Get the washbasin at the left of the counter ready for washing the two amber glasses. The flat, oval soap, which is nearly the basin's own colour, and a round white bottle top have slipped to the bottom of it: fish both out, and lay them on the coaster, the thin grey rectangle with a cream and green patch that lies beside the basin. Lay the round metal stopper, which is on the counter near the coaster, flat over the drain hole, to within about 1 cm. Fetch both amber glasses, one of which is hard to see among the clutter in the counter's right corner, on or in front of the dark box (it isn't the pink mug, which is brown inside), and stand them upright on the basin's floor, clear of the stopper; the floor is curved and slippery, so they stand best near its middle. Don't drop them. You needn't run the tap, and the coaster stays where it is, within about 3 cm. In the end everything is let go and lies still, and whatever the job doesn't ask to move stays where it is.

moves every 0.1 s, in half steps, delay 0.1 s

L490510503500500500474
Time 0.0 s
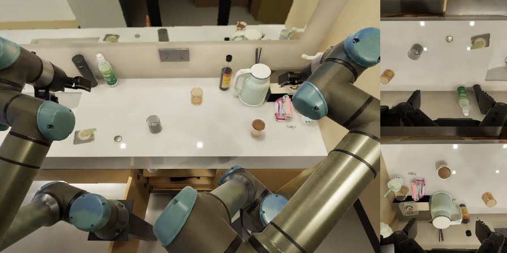C560 R582643374500589546400499503087 L397645375501590544400501502087

L481520506497500499474
L454550516496498500475
L435572522493498499491
L410598531491496500500
L400608534488496500500
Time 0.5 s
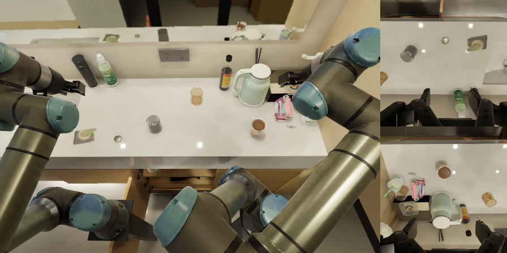C560 R582643374500589546400499503087 L386657378501591541400501500061

L392616537488496500500
L392616537488496500500
L392614537488496500500
L392614537488496500500
L392616537488496500500
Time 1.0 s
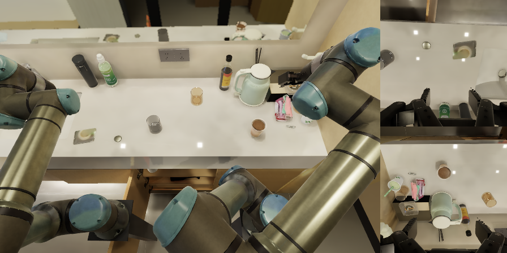C560 R582643374500589546400499503087 L362683387500595532400501497061

L394616536488496500500
L394614536488496500500
L392612537488496500500
L392614537488496500500
L393614538488496500500
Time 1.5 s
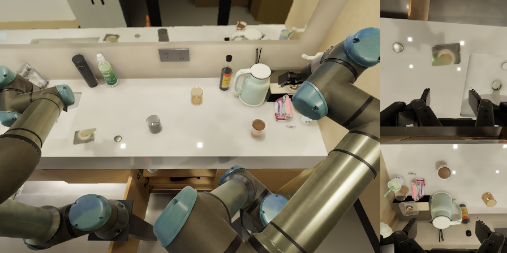C560 R582643374500589546400499503087 L338709395499597523400501493061

L392614537488498500500
L391614539488498500500
L392614537488496500500
L392616537489496501500
L392614537489496501500
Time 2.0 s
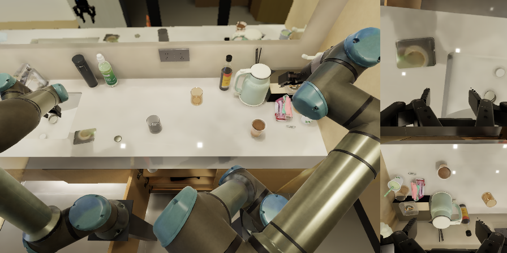C560 R582643374500589546400499503087 L314734403499599514400500491061

L390616537488496500500
L390614533488496500500
L388614529488496500500
L385612524488496500500
L382610522488496500500
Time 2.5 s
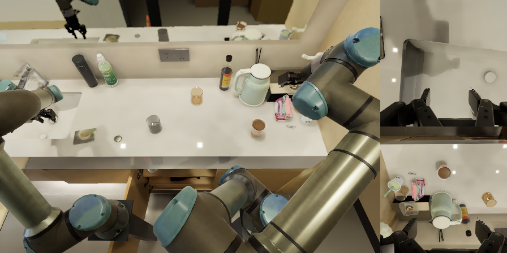C560 R582643374500589546400499503087 L289760411499600506401499488061

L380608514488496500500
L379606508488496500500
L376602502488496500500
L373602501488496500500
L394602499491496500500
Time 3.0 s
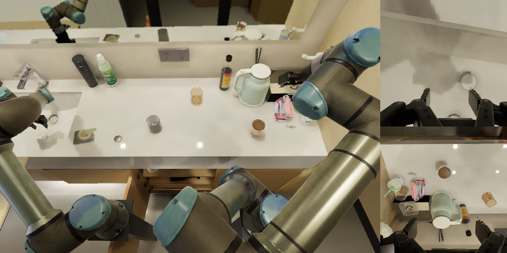C560 R582643374500589546400499503087 L264781413499600498401498485061

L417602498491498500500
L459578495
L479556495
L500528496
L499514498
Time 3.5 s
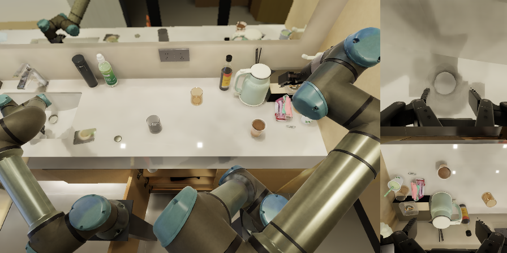C560 R582643374500589546400499503087 L251799413499600493401498484061

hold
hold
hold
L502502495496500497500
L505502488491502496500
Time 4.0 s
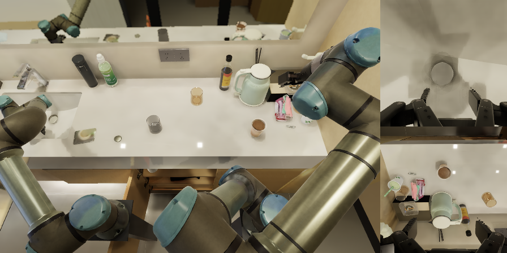C560 R582643374500589546400499503087 L251799413499600492401498484061

L513506474480504493500
L522510465472506490500
L521524468476504493500
L516536475484502495500
L507540484
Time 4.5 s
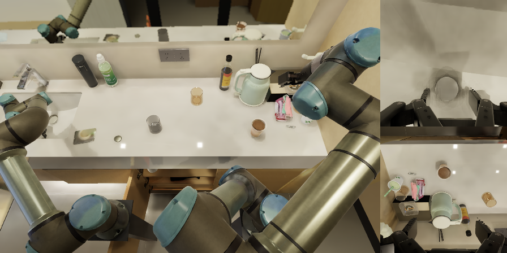C560 R582643374500589546400499503087 L254803406504597477401501487061

L506532490
L502522495
L502518495
L502512495500500500460
L501504497500500500460
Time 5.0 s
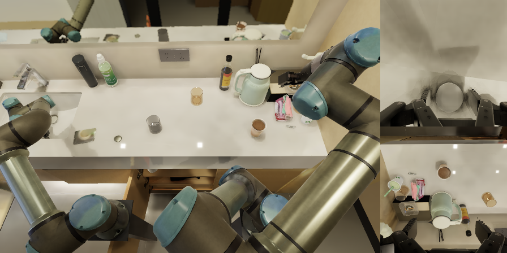C560 R582643374500589546400499503087 L255808405504597476401501487061

L501502497500500500460
L498498501500500500460
L498500501500500500460
L500498500500500500460
L501502497500500500460
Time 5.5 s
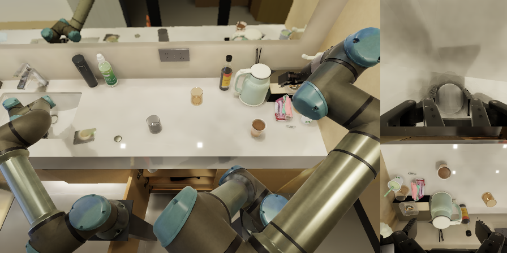C560 R582643374500589546400499503087 L255808405504597476401501487041

hold
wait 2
L499486503
L499474507
L503438514
L505410522
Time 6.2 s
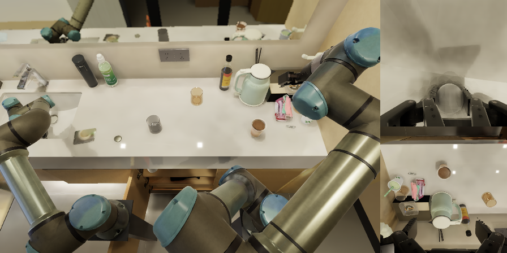C560 R582643374500589546400499503087 L255806405504597475401501487041

L532380526
L556374524
L588376515
L600384511
L616398503
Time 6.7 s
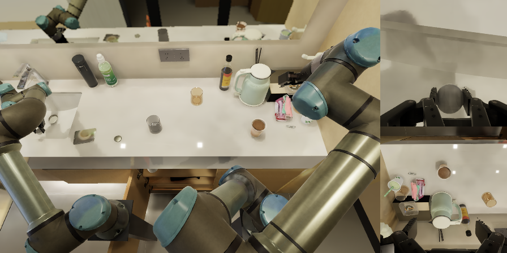C560 R582643374500589546400499503087 L268779408504597475401501487041

L619402501
L626416492
L630426488
L639442478
L641452475
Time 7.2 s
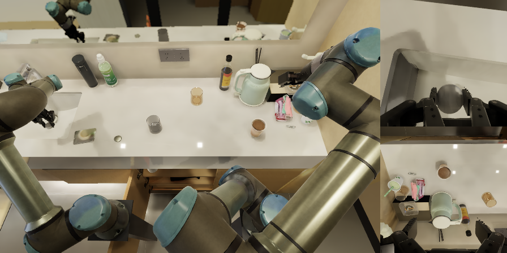C560 R582643374500589546400499503087 L297761405504597475401501487041

L645468466
L645476466
L645480461
L644480464
L637480463
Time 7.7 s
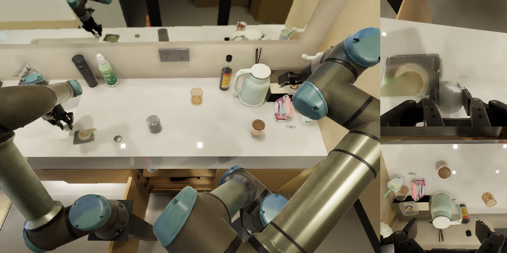C560 R582643374500589546400499503087 L329756396504597475401501487041

L632482466
L600506475
L573532483501502502490
L533554493
L516558496
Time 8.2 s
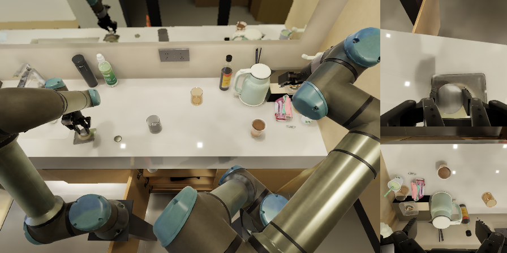C560 R582643374500589546400499503087 L350759391503597476401500488041

L501544502
L501532502
L501516502
L501508502
hold
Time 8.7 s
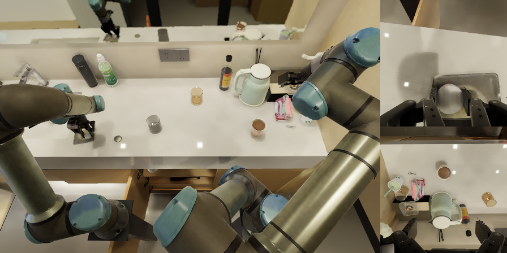C560 R582643374500589546400499503087 L350765391503597476401500488041

hold
hold
L501502502500498500515
L501504502500498500515
L500502500500500500515
L500500500500500500511
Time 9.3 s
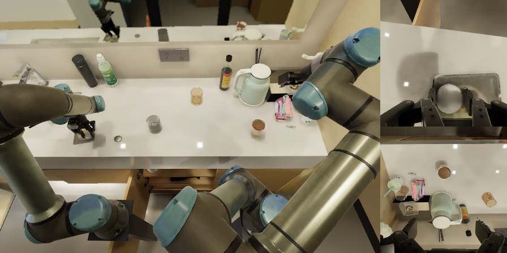C560 R582643374500589546400499503087 L350766391503597476401500487056

L500486500
L500472500
L487442509502502499513
L476422518503502501513
L436440542509506500513
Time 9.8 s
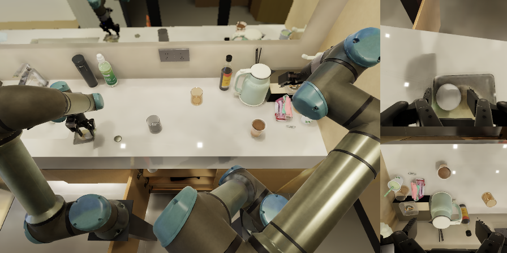C560 R582643374500589546400499503087 L348758392503597476401500488068

L405472559515508499500
L375506576520512498500
L372516578520510498500
L371522580518512499500
L368522580517510498500
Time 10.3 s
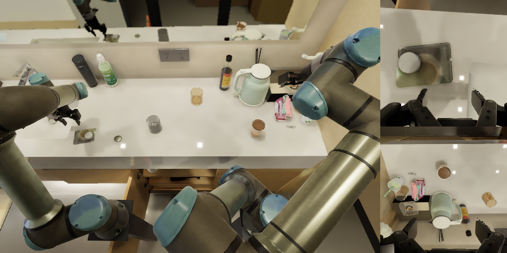C560 R582643374500589546400499503087 L323756408503599489400502495069

L369522581517512498500
L368526580519510497500
L371536576519512497500
L371544573520512498500
L376560568520512498500
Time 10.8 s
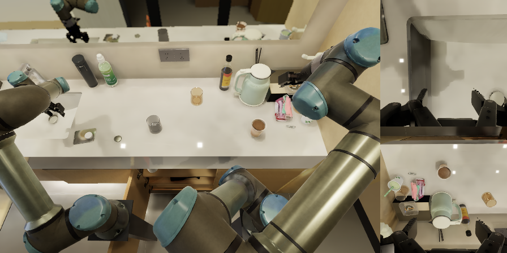C560 R582643374500589546400499503087 L294763426504600503400504504069

L380572564520512498500
L386588558519512497500
L390596554517512498500
L395604549518510499500
L397606545518510499500
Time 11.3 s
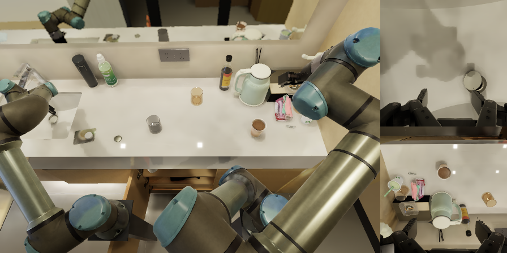C560 R582643374500589546400499503087 L268782440507598517401504514069

L421606534515508499500
L443604525510508497500
L475580509
L488556502
L500526496
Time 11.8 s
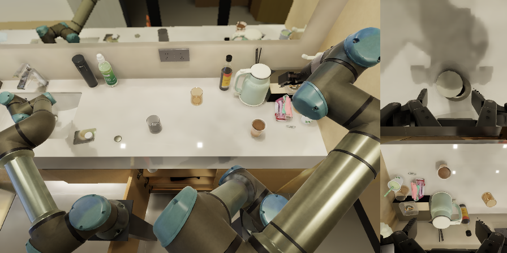C560 R582643374500589546400499503087 L257801445509597524402504519069

L497512499
hold
hold
hold
hold
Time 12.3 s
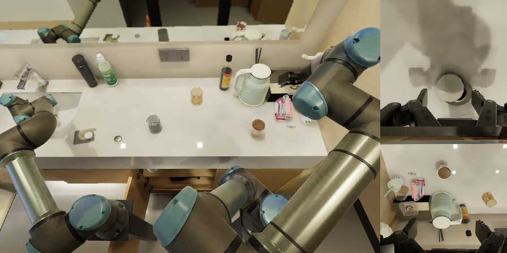C560 R582643374500589546400499503087 L256803445509597524402504519069

L499510503
L499520507
L500532512
L502538512
L504534511
L504526507
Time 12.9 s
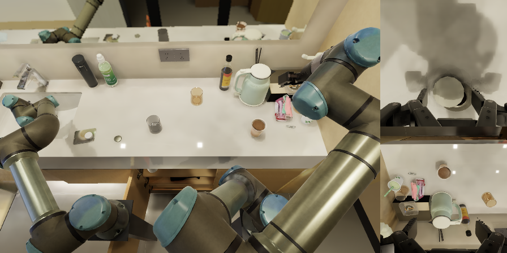C560 R582643374500589546400499503087 L256809446509597524402504519069

L503512505
L502506504
hold
hold
hold
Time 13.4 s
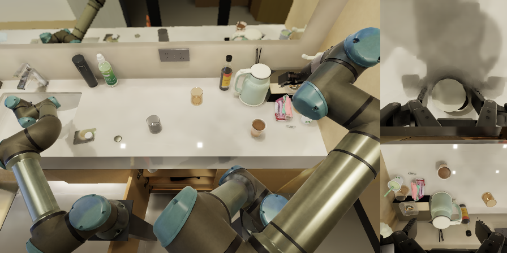C560 R582643374500589546400499503087 L256811447509597524402504519069

L504498503
L504496503
L503496501501500502460
L499494503501498502460
L497494504501498502460
L499498503498500501460
L500500500500500500460
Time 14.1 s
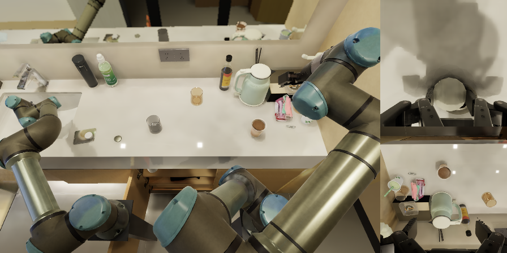C560 R582643374500589546400499503087 L257810447508597524402504518051

L500502500500500500460
L500500500500500500460
hold
hold
hold
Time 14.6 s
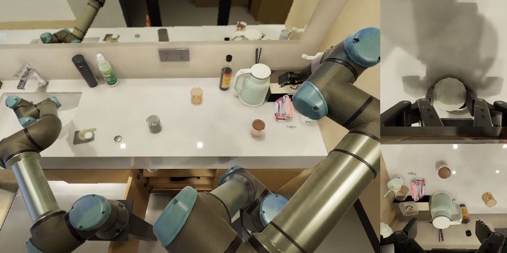C560 R582643374500589546400499503087 L257811447508597523402504519051

hold
L498486496
L499474494
L500438484
L501410477
L523382467500504500490
L545374462501510502490
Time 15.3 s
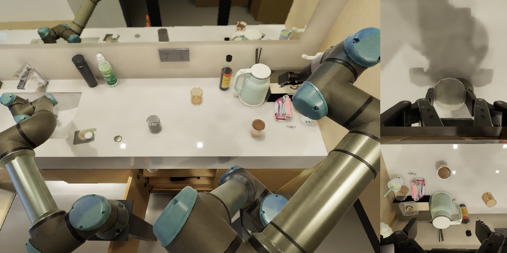C560 R582643374500589546400499503087 L258800444508597523402504519051

L575374459501514502490
L591380461501516502490
L602394457501518502490
L606400453501518502490
L613412444501518502490
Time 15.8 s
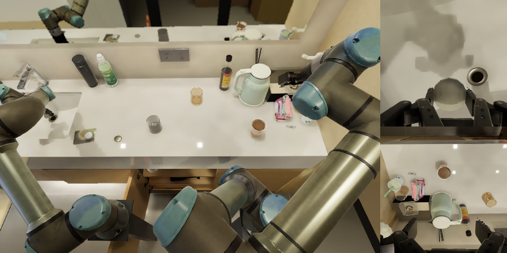C560 R582643374500589546400499503087 L275774434510597522405503530051

L616420436500518500490
L617440426501518502490
L619450421501518502490
L619466414501518502490
L619474409501518502490
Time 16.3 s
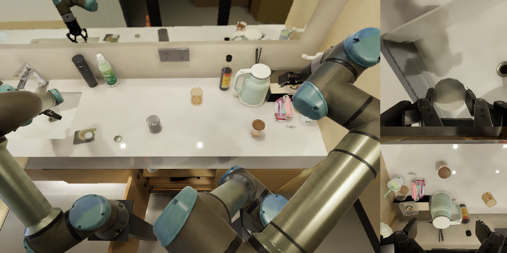C560 R582643374500589546400499503087 L304759416512597521410502544051

L618480408501518502490
L619480409501518502490
L613482410500516500490
L608484413500516500490
L581506435500512500490
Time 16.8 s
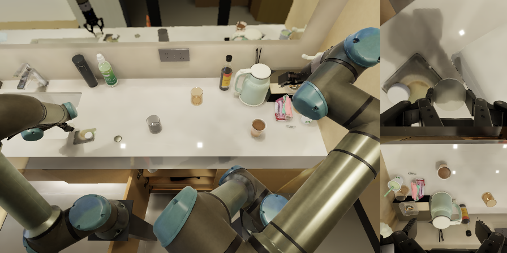C560 R582643374500589546400499503087 L330755396514597520416501555051

L560530456501510502490
L528552480
L513558491
L501548497
L501536497
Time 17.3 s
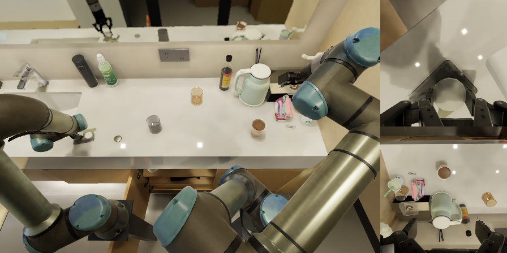C560 R582643374500589546400499503087 L338764391514597520419500558051

L501516497
L499508498
hold
hold
L499502498500500500514
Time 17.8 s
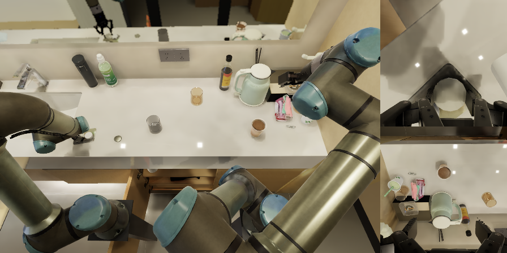C560 R582643374500589546400499503087 L338766390514597520419500559051

L499504498500500500511
L500502500500500500511
L502502499500500500507
L502484499
L500470500
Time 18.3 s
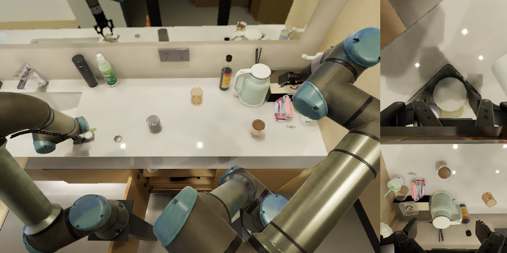C560 R582643374500589546400499503087 L338766390514597520419500559062

L518438499500496500500
L534422500500492500500
L586438498502474499500
L623470499504458498500
L656500497504446498500
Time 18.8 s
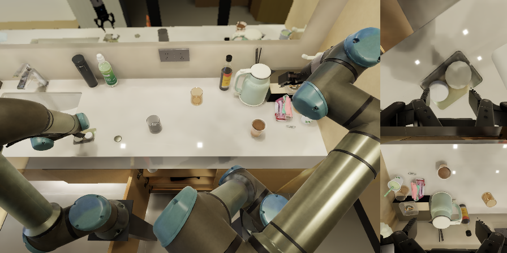C560 R582643374500589546400499503087 L350754389512597522412500547062

L657504498504446498500
L658510497502448499500
L658510497503448501500
L629528498503458501500
L598546499503468501500
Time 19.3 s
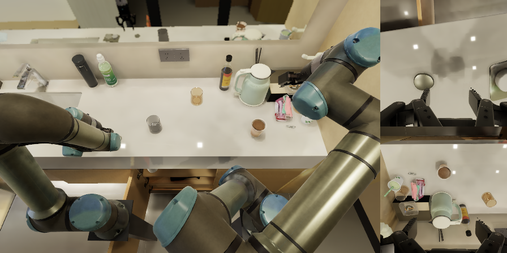C560 R582643374500589546400499503087 L385757389502596527400500508062

L547554499502484499500
L522548499500494500500
L502526499
L502512499
hold
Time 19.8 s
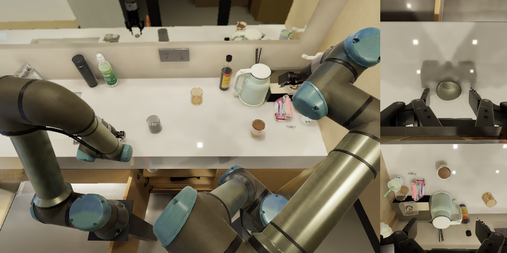C560 R582643374500589546400499503087 L391765389500596527400500501062

hold
L503502501500500500487
L503504501500500500487
L501504502500500500487
L500504500
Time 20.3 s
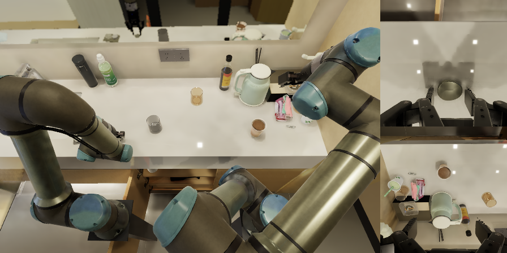C560 R582643374500589546400499503087 L391766389500596527400500501049

L500506500
L500504500
L500504500
L500504500
L500504500
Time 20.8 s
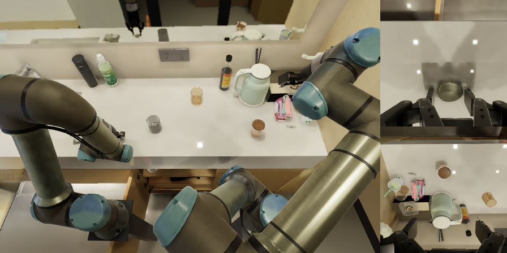C560 R582643374500589546400499503087 L391766389500596527400500501049

L500506500
L500504500
L500504500
L500504500
L500504500
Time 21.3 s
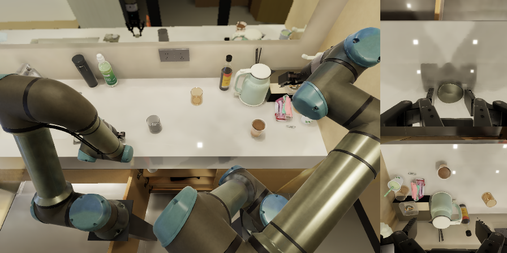C560 R582643374500589546400499503087 L391767389500596527400500501049

L500504500
L498502501
L498504501
hold
L499504498
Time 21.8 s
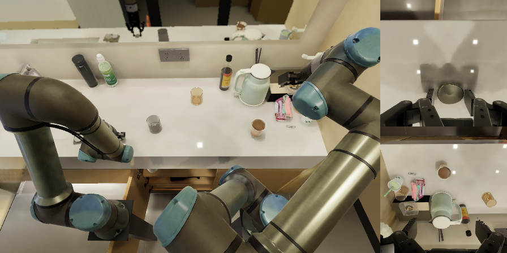C560 R582643374500589546400499503087 L391768389500596528400500501049

L500500500
hold
L499498498
hold
hold
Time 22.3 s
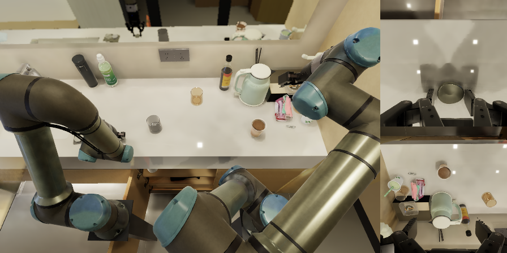C560 R582643374500589546400499503087 L391768389500596527400500501049

L500500500500500500460
L500498500500500500460
L500498500500500500460
L500500500500500500460
L500500500500500500460
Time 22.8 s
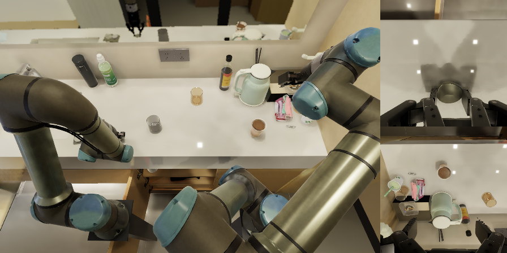C560 R582643374500589546400499503087 L391767389500596527400500501041

L500500500500500500460
hold
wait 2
L500486500
L500472500
L485444506
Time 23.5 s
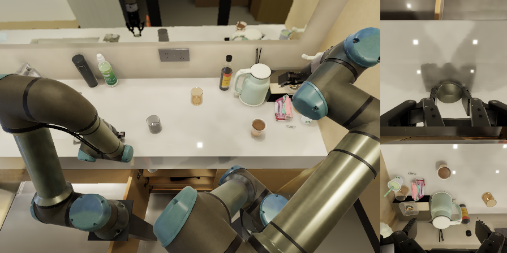C560 R582643374500589546400499503087 L391765389500596527400500501041

L470428512
L426442532
L394472544
L363500555
L361506554
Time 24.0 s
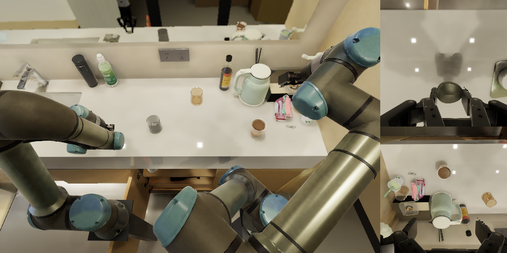C560 R582643374500589546400499503087 L374756396500596528400500501040

L356510554
L357510556
L357510556
L355510557
L356512554
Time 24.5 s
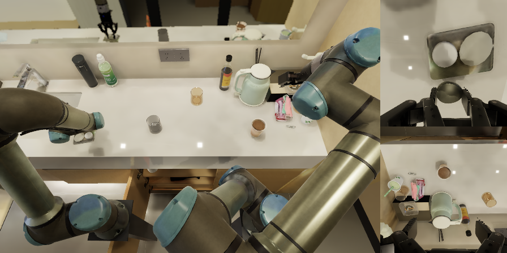C560 R582643374500589546400499503087 L342757409500596528400500501040

L354512555
L357510556
L357510556
L357516556
L356522554
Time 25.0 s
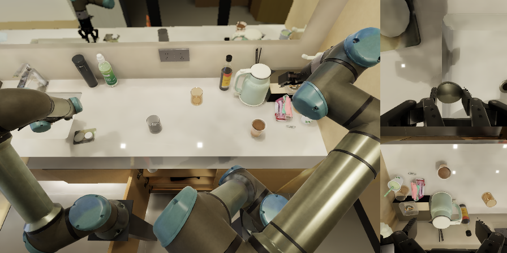C560 R582643374500589546400499503087 L309760422500596527400500501040

L359536555
L363546555
L372566554
L376576552
L387592551
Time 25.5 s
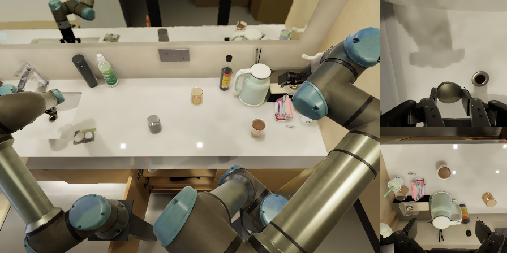C560 R582643374500589546400499503087 L279770435500596527400500501040

L390598549
L398608547
L398610547
L424618544
L447622541
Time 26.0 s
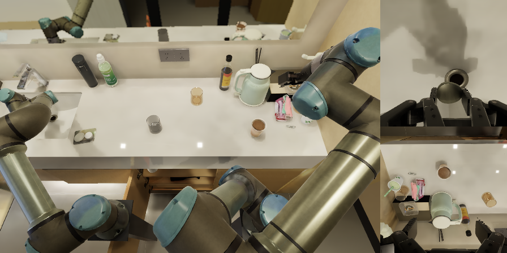C560 R582643374500589546400499503087 L256793446500596528400499501040

L480604527
L493582520
L503550510
L503538510
L502518504
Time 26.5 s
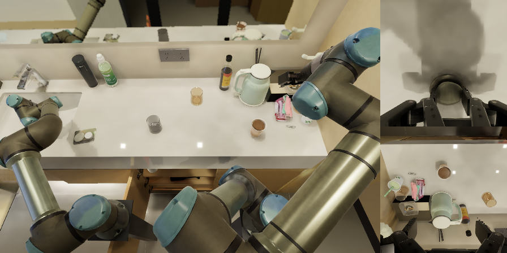C560 R582643374500589546400499503087 L253809451500596527400500501040

L501510502
L502504499
L502504499
L502504499
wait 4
L500502500502500499515
L500504500502500499515
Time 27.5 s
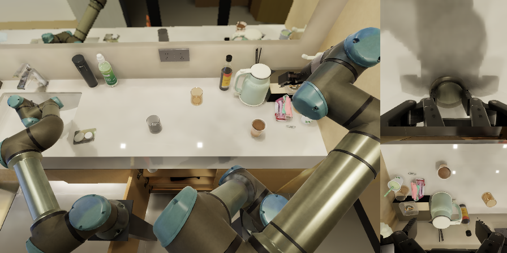C560 R582643374500589546400499503087 L253811451500596527400500501040

L500504500500500500515
L498502496500500500511
L498486492
L501472490
L509432479499500498532
